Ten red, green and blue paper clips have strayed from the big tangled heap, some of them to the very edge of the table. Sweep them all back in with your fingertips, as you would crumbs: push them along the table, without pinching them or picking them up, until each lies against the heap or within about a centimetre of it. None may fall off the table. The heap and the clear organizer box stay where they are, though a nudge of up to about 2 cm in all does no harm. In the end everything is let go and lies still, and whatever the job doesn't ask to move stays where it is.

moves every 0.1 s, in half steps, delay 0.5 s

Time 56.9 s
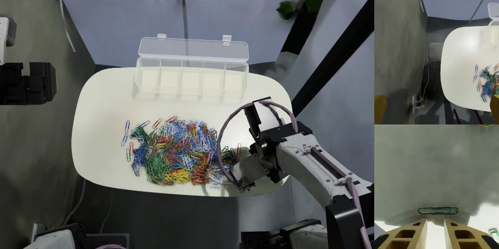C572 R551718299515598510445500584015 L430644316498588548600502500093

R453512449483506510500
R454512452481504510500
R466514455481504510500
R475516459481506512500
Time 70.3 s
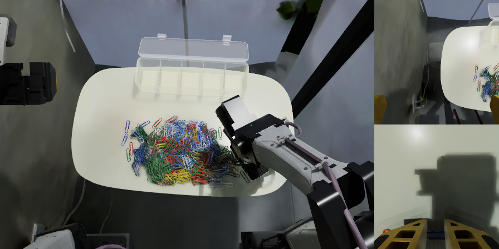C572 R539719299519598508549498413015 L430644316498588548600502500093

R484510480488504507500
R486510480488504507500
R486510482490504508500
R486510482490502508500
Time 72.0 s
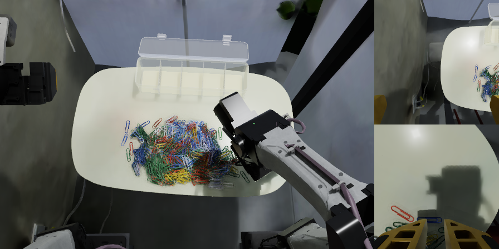C572 R539707297520598509555496416025 L430644316498588548600502500093

R556340549522422485500
R554348548518418486500
R553354544517418488500
R549358543519420490500
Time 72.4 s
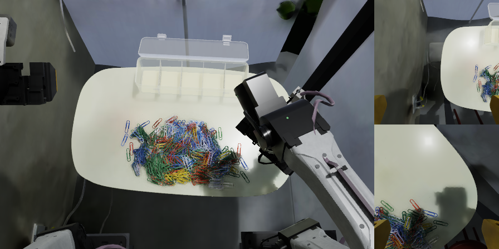C572 R546686302520595522575500434088 L430644316498588548600502500093

R539378541516424492500
R534392537516426492500
R513430524514444495500
R499456514511462497500
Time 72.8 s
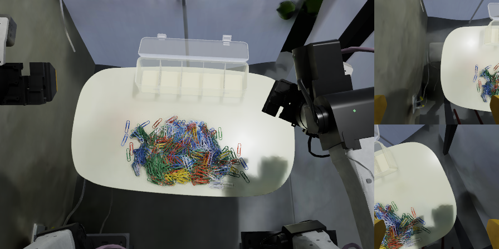C572 R557662310515591538592500462093 L430644316498588548600502500093

R489474503508478500500
R494476501508490502500
R498476500508496502500
R500476500508500502500
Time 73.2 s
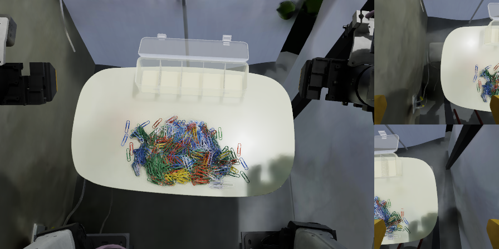C572 R567645316506589546600497492093 L430644316498588548600502500093

R500480500506500501500
R500488500
R500494498
hold
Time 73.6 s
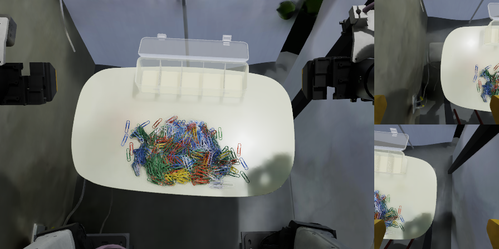C572 R567643317501588547600496505093 L430644316498588548600502500093

hold
hold
hold
hold
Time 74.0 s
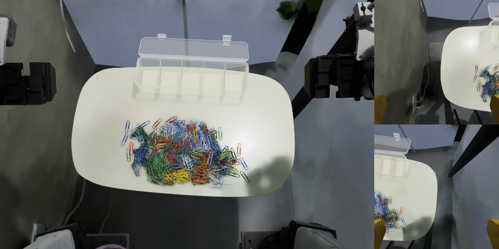C572 R567641318500587550600497505093 L430644316498588548600502500093

hold
hold
hold
hold
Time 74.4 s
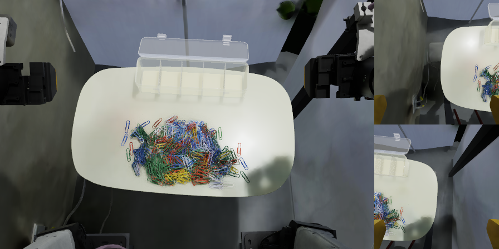C572 R567641318500587549600497505093 L430644316498588548600502500093

hold
hold
hold
hold
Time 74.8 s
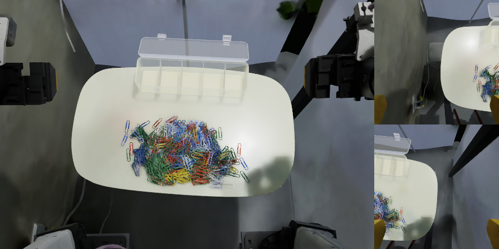C572 R567641318500587549600497505093 L430644316498588548600502500093

done
